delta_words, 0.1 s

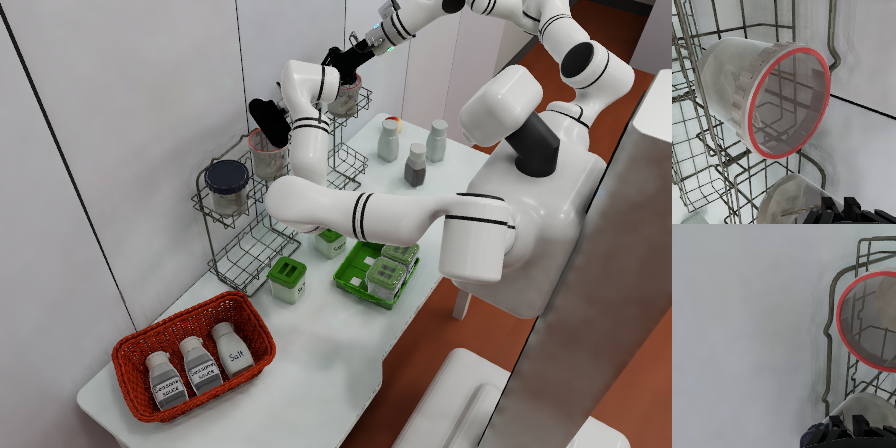R -25 720 1119, -78 63 2, 56 70 -44, 13. L -94 720 1037, -20 63 75, -56 -70 44, 13. Camera 1102, 0 73 68, 100 -1 0

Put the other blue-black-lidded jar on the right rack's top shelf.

R left 5 up 5 near 12 tipnear 1 ccw 1 tipleft 1 open 1 L right 12 up 7 away 8 tipaway 1 cw 2 open 1
